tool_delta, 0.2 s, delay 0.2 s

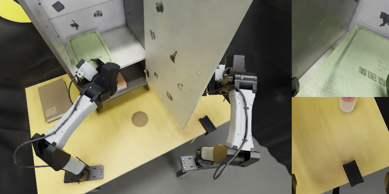R 297 669 425, -5 89 45, 100 2 7, 98. L -280 597 489, -70 15 69, 61 -35 70, 96. Camera 971, -1 87 50, 100 2 0

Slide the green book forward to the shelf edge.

R500500500500500500501 L501514504493497498499
